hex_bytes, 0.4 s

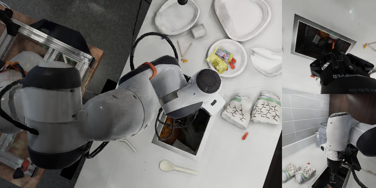R 177 1226 176, 0 100 0, -1 0 100, 20. Camera 1271, 0 99 16, 100 0 0

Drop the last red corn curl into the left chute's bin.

8088025B180A7FC801183
